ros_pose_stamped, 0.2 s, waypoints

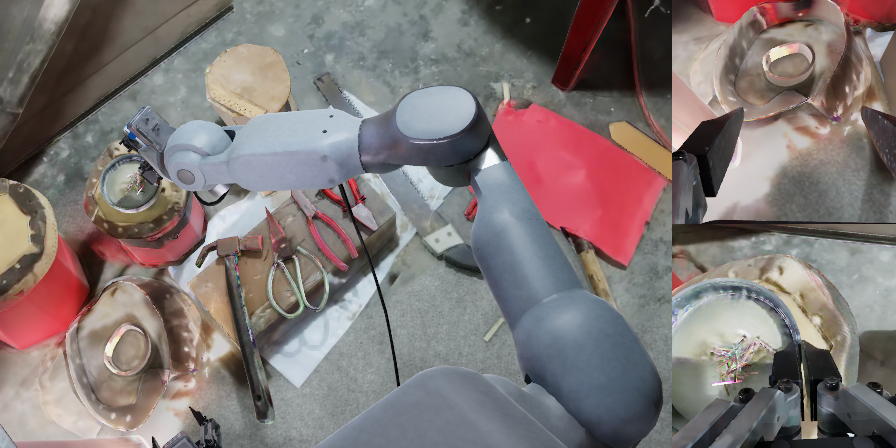R 704 4 279, 54 18 -82, 32 -95 0, 4. L 309 212 197, 79 7 -60, 9 -100 0, 74. Camera 88 35 1452, 27 -19 -95, -57 -82 0
right_pose: {position: {x: 0.7043, y: 0.0045, z: 0.2791}, orientation: {x: -0.942, y: -0.154, z: -0.295, w: 0.048}}
right_gripper: {position: 0.0038}
left_pose: {position: {x: 0.3086, y: 0.2119, z: 0.1968}, orientation: {x: -0.895, y: -0.039, z: -0.444, w: 0.020}}
left_gripper: {position: 0.0741}

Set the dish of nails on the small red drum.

right_pose: {position: {x: 0.7070, y: 0.0032, z: 0.2688}, orientation: {x: -0.942, y: -0.151, z: -0.296, w: 0.046}}
right_gripper: {position: 0.0000}
left_pose: {position: {x: 0.3082, y: 0.2116, z: 0.1963}, orientation: {x: -0.897, y: -0.040, z: -0.441, w: 0.019}}
left_gripper: {position: 0.0748}
